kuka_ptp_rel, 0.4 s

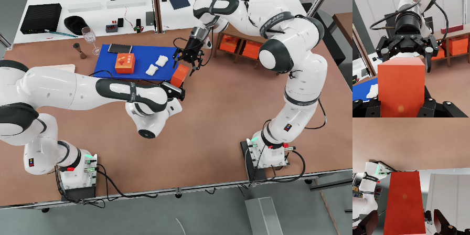R joints -138 -18 165 -106 58 82 34, 323 -86 315, -75 51 -42, -48 -86 -19, 88. L joints -84 4 3 -133 105 127 -122, 269 -56 314, 86 -42 -28, -49 -84 -22, 50. Camera -320 -10 1136, 43 -3 -90, -10 -99 -2

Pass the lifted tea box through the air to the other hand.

R: PTP_REL {A1 0.53, A2 0.26, A3 -0.24, A4 -0.86, A5 0.59, A6 0.48, A7 -0.36}
R: GRIP(89.0)
L: PTP_REL {A1 0.00, A2 0.02, A3 0.00, A4 -0.03, A5 0.04, A6 -0.01, A7 -0.07}
L: GRIP(9.8)
